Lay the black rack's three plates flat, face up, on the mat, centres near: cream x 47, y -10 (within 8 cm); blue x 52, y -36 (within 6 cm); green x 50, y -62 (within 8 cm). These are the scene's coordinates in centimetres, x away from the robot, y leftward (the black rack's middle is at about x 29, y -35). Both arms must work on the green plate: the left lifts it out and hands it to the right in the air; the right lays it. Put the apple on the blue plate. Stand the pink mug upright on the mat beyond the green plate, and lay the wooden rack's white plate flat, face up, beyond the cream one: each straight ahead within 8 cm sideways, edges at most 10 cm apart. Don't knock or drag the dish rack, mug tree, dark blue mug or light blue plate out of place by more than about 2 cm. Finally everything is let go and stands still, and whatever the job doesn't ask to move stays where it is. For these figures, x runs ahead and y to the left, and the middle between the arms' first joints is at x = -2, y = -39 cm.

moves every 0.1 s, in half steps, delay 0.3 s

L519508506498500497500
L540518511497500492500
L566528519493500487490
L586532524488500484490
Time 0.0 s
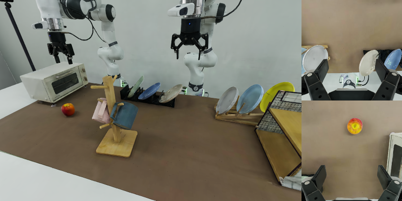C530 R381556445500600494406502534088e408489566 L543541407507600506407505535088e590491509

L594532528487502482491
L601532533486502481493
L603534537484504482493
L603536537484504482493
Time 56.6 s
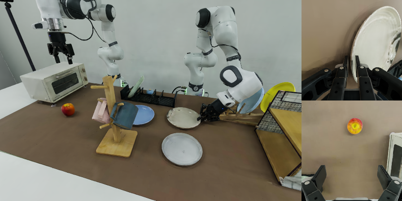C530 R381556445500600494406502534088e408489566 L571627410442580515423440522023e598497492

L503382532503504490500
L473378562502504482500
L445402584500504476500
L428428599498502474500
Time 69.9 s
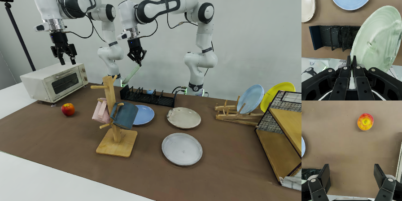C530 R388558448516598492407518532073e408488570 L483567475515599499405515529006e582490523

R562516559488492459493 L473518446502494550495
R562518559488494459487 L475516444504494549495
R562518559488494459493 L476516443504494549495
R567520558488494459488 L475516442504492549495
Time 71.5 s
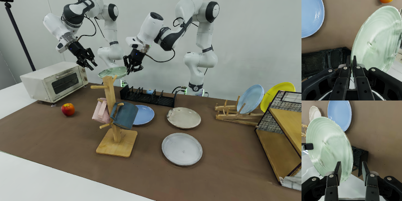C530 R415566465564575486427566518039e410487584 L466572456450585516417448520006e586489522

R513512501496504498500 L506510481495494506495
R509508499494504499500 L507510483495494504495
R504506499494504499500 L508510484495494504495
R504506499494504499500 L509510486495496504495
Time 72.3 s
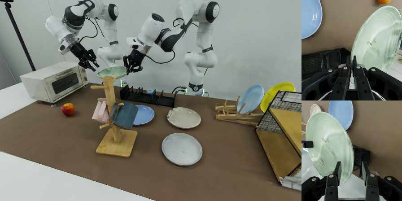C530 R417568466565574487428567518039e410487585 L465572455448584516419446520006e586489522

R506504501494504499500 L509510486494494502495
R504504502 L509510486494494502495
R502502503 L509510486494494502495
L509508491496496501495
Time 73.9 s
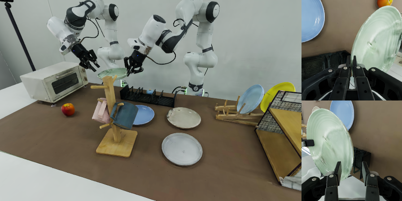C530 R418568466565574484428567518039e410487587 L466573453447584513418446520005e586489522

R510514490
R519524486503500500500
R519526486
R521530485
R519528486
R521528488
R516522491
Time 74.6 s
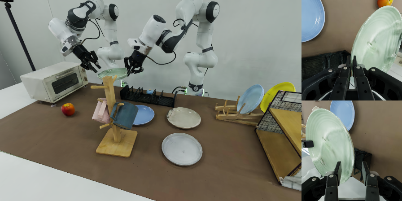C530 R420571465566574484428568518039e410487586 L466573453447584513418446520005e586489522

R514520492503498500494
R513518491502498499494
R513518491
R513518491500500500495
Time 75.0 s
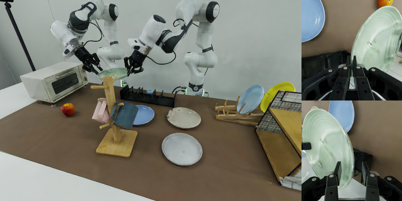C530 R422573464566574484428567518038e410487585 L466573453447584513418446520005e586489522

R513518491501500502495
R511516492501500502490
R510512493501498502494
R505510494501500502475
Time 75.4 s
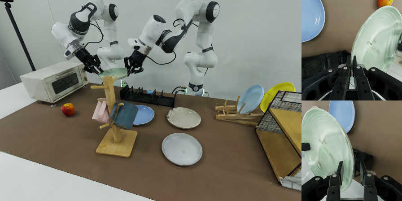C530 R424575464566573484429568518028e410487584 L466573453447584513418446520005e586489522

R504508492501500502479
R503508493503500500482
R504506495503498500492
R505504496502498499495
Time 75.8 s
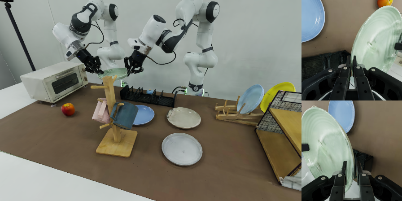C530 R424576463565574484428567518009e410487584 L466573453447584513418446519005e587489522

R505504496502498499495
R505504496502498499495
R505504496
R505504496
R505504496
R505502496
R504500495 L497498502
R504498495 L496496501
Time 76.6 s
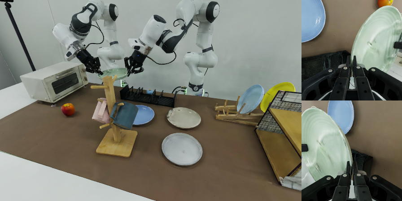C530 R424576463565574484428567518006e410487583 L467574453447584513418446519005e587489522

R504496495 L496494501
R502496496 L496494501
R502496496 L496494501
R502496496 L496494501
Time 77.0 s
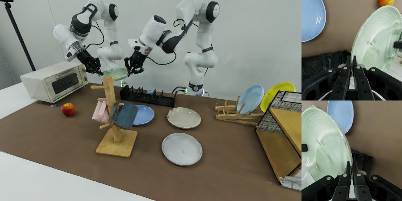C530 R425577463566574484428567518006e410487583 L467574453448584513418446519005e587489522

R502496496 L496494501
R502496496 L496494501
R503496498 L496494501
R503496498 L497494502
R503496500 L495496504
R503498500 L495496504
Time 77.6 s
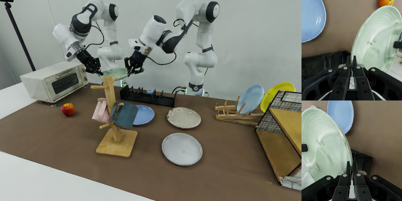C530 R425577463565574484428567518006e410487582 L467574453447584513418446519005e587489522

L495496504
L495498504
L495498504
L495498504
L495498504
L495498504
R503498500 L495498504501500502529
R503498500 L495498504501500502529
L495498504501500502527
R497498502 L503504500502500499517
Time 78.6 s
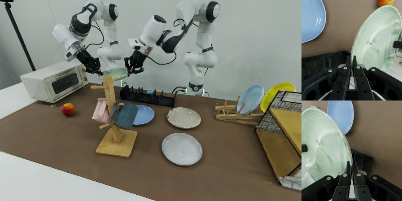C530 R425577463566574484428567518006e410487582 L467573453447584513418446519007e587489523

R495496504 L508510497502500499508
R492496503 L510512493
R491498504 L511512492
R492498506 L511512492
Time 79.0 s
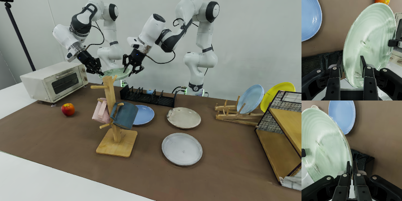C530 R426577462567573485429568518005e410487581 L465572454446583513419445520034e587489523

R492498506 L513512491
R492498506 L513512491
R492498506 L513512491
R492498506 L513512491
R492498506 L528492487
R492498506 L541472485
R492498506 L567458484
R494498505 L585446485
R495500506 L594444486
R490510503 L603458489
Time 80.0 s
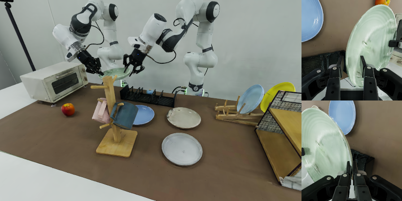C530 R426577462566573485429568518005e410487581 L468570452446583513419445519034e588489524

R484522499501500504495 L611474493
R476530495 L615488496
R479532495 L593496499
R471550487502498506495 L593498499
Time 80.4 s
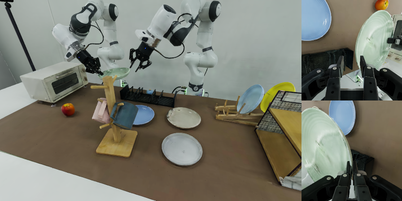C530 R425576462566573484429568518005e410487581 L479562449446583513419444520034e592488530

R460564479500498507495 L596498500
R451576469499496508495 L606496497
R455566468497496510495 L590496499
R453570465497496510495 L593496499
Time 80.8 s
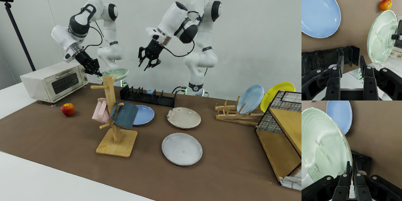C530 R422580462566574485429568520005e409487579 L491560447446583513419445520034e596488535

R450572462497496510495 L596496500
R446578460495496511495 L606496497
R454568464497496510495 L590498499
R454570464497496510495 L595498498
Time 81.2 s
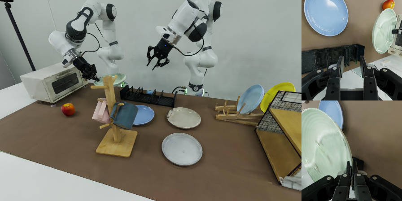C530 R417588459565575486428567521005e408488572 L503559445446583513420444520034e599488540

R451574464497496510495 L600500499500500493500
R446580460495496511495 L611500496500500493500
R454568467495496511495 L596502497500500493500
R458576469497496510495 L599502497500500493500
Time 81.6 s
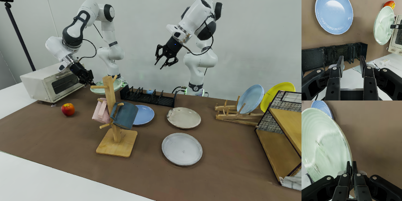C530 R411596456564576486427565521005e405489565 L514557443444582513420443519034e601489543

R461582469497496510495 L602504498500500493500
R462590468497496510495 L609504497500500490500
R468576473496496508495 L592504500501500492500
R478576476495498506495 L574506503501502492500
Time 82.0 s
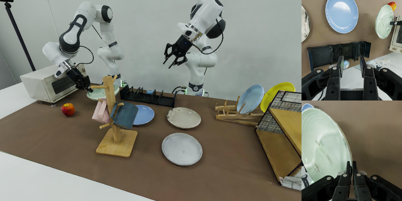C530 R405604453562577486426563521005e403492558 L526555441444582513421442519034e603489546

R483570480495498506495 L556508506501502492500
R488566479494498505495 L549510506501502492500
R492560481495498504495 L545510507501500492500
R493554480494498502495 L542508507501500492500
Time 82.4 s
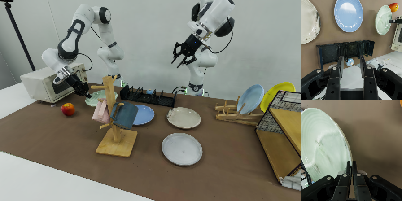C530 R402614452560579487424562521005e402494551 L535554440444582513421442519034e604490547

R493546480492500503495 L540508508501500492500
R494540482492500503495 L536508509501502492500
R495538484492500503495 L531510509501502492500
R497536485492500503495 L529510509501500492500
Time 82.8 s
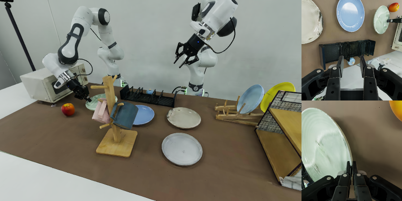C530 R401620451560579488424561521005e401496548 L538554439444582513421442519034e604490547

R499536486494500502495 L526510508501500492500
R499536486495498504495 L526510508501500492500
R499530486495498504495 L526510508501500492500
R499526486494498505495 L526510508501500492500
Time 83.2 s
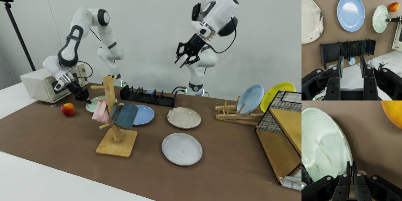C530 R400623451560579487424562521005e400497546 L538554439444582513421442520034e604490547

R499520486494500505495 L526510508501500492500
R501518487492500503495 L523508508500500493500
R501518487492500503495 L516506505
R501518487492498503495 L509504506
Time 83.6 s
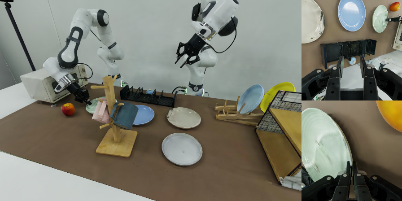C530 R400625451560579488424561521005e400498544 L540554439445583513420444520034e604490548

R500518490494498505495 L504504505
R500518490495498504495 L502504503
R500518490495500504495 L501504502
R500518490495500504495
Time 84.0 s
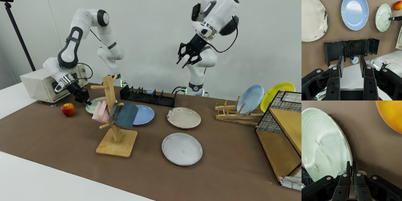C530 R400624451560579487424562521005e400498544 L541555440447584513419445520034e604490548

R500518490495500504495
R500518490495500504495
R500518490495500504495
R501516492495498504495
R503512493
R500506497
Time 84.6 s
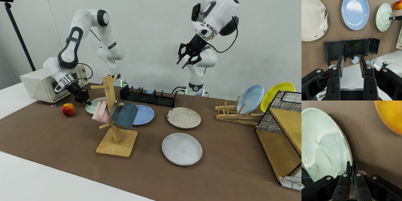C530 R400625450560579487424561521005e400498544 L542555440447584513419445520034e604490549

hold
hold
hold
R500498497497500500516
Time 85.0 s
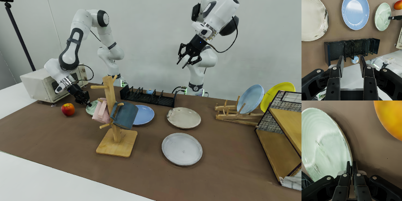C530 R400627450559580487423561519005e400499543 L542555440447584513419445520034e604490549

R502496499499500498516
R491480501500500500521
R482468506500500500511
R473436510500500500507
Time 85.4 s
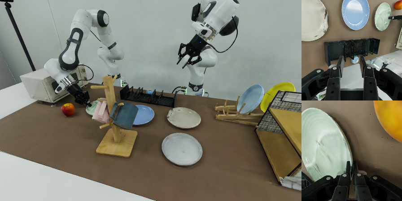C530 R400627449559579486423561519016e400499543 L542555440447584513419445520034e604490549

R467410519
R459394512508498511512
R452390502512498523510
R452414488519500536519
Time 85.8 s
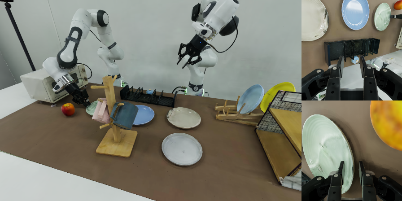C530 R397622447559579483423561518030e400498545 L542555440447584513419445520034e604490549

R454440477521500542512
R453466470521502546522
R450484462522502551512
R442492453519504553524
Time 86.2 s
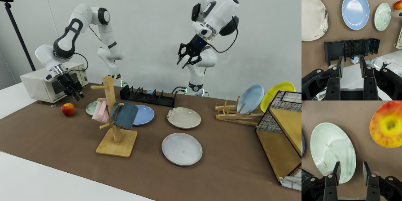C530 R389608444547587485415549519052e401495550 L542555440447584513419445520034e604490549

R438500449519504553515
R451506459515504541512
R453514462513504538516
R454520467512504533511
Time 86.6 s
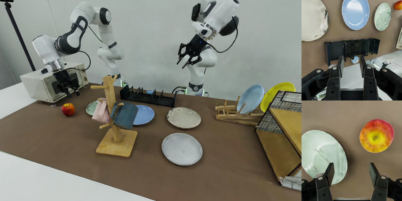C530 R383604438526596493406527521071e403496548 L542555440447584513419445520034e604490549

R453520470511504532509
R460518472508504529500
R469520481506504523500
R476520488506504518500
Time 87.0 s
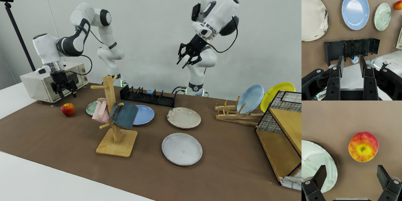C530 R378605433511599497403512522087e403498544 L542555440447584513419445520034e604490549

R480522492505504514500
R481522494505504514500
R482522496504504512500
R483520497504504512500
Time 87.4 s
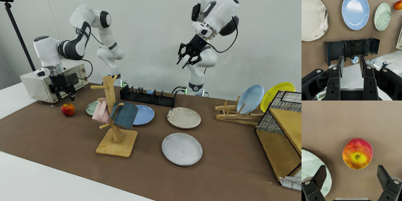C530 R376608431506600498403506522088e404500540 L542555440447584513419445520034e604490549

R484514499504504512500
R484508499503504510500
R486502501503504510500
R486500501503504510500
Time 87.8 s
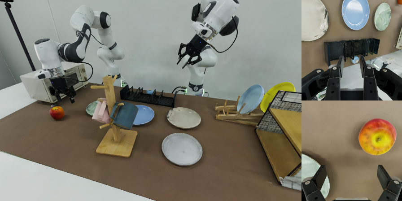C530 R376611430504600499403505522088e404501539 L542555440447584513419445520034e604490549

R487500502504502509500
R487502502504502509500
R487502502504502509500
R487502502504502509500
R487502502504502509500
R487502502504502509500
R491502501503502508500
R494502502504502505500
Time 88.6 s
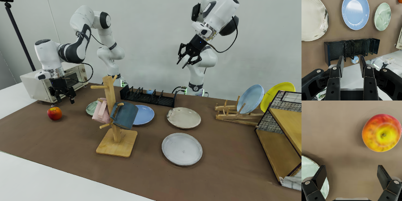C530 R375611430503600499403504522088e404501538 L542555440447584513419446520034e604490549

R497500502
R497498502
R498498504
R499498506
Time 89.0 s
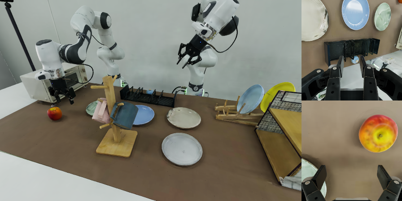C530 R374611430500600500403500523088e404502538 L542555440447584513419446520034e604490549

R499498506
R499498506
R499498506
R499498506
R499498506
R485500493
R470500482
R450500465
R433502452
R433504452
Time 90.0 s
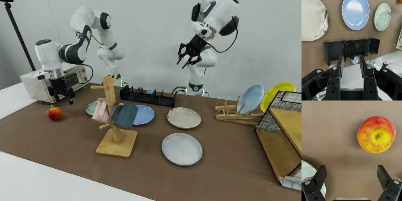C530 R373611429500600500403500524088e404503536 L542555440447584513418446520034e604490549

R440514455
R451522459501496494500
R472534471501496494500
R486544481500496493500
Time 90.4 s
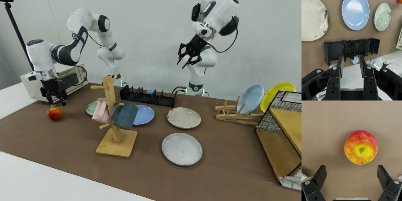C530 R363611423497600500403498526088e402507531 L542555440447584513418446520034e604490549

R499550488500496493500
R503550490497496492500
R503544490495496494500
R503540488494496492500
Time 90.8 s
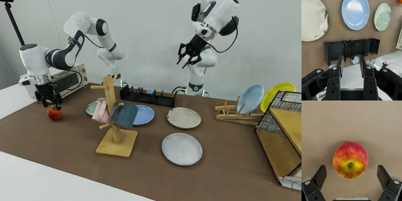C530 R359617421497600502403496526088e400511527 L542555440447584513418446520034e604490549

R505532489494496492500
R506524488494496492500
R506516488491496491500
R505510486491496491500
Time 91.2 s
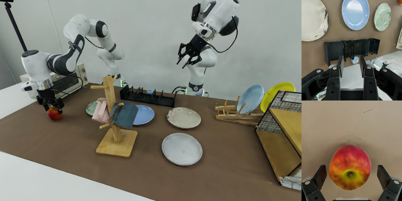C530 R359623421496600504403496526088e400514525 L542555440447584513418446520034e604490549

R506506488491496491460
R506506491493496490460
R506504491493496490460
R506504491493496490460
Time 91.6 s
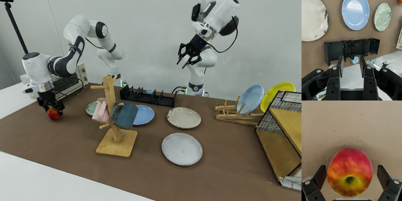C530 R359624421496600503403496525085e400515524 L542555440447584513418446520034e604490549

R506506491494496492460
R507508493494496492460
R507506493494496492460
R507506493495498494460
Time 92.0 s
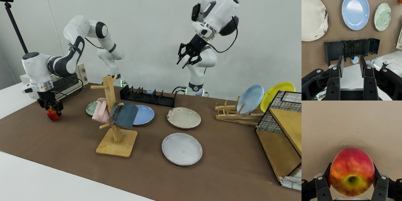C530 R359624421497600503403496525065e399515524 L542555440447584513418446520034e604490549

R507508493495498494490
R508508494495498494490
R508508494495498494490
R508508494495498494490
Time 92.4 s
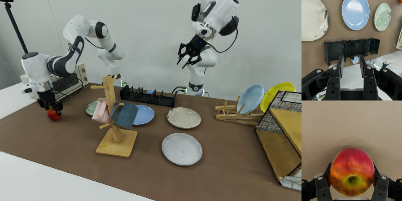C530 R359624421498600502403497525065e399515524 L542555440447584513418446520034e604490549

R508490494495498494490
R508472494495498494490
R515440497496498495490
R522408499
R538388505
R551378512
R549398516
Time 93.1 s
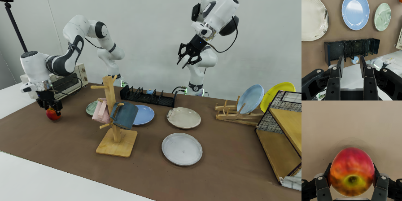C530 R359620418498600500403498524065e399513525 L542555440447584513418446520034e604490549

R541422519
R527454520
R514476519
R507488520
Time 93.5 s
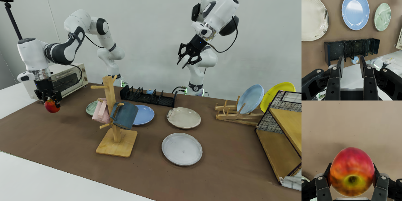C530 R365605418500600498403501522065e401509529 L542555440447584513418446520034e604490549

R506490518
R503490515
R503488515
R502488513
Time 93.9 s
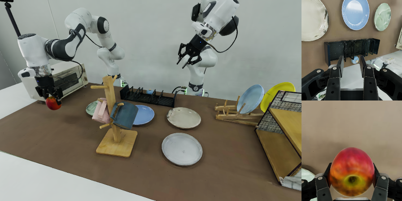C530 R367604418501600499403501523065e401508530 L542555440447584513418446520034e604490549

R502488513
R502488513
R502488513
R502488513
R503490510
R503492508
R504498505
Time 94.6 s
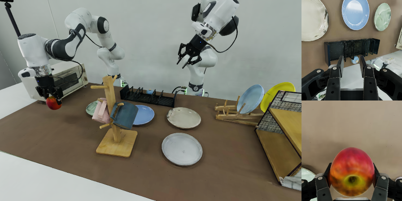C530 R367603419501600500403501523065e401508530 L542555440447584513418446520034e604490549

R502502506
R501502504
R501504504
R501504504
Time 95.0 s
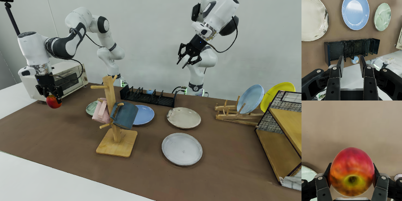C530 R367602420500600501403500524065e402507531 L542555440447584513418446520034e604490549

R501504504
R501502504
R501502504
R501502504
R501502504
R502502503
R502502503
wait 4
R526500501
R548502502
R576502502
R590502501
R594502501
